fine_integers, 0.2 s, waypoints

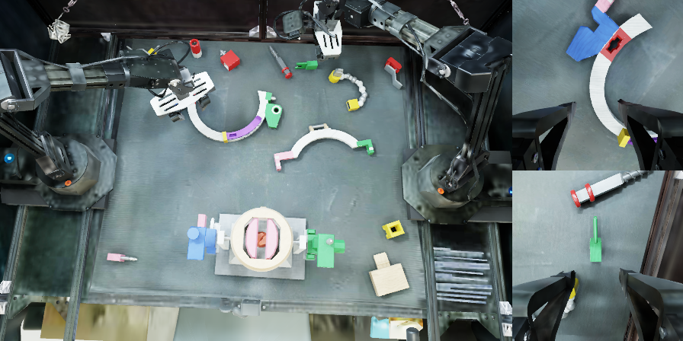R 346 -153 80, 0 11 -99, 99 14 1, 44. L 159 175 68, 10 -1 -100, 52 -85 6, 45. Camera -254 -10 1008, 27 1 -96, 4 -100 0
34592,-15293,7999,-20126,-23113,-1226,4363,15922,17507,6814,29801,8488,1374,4531

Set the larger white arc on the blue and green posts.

34322,-15414,6410,-20222,-23002,-910,4364,15951,17640,6536,29864,8457,1320,4578
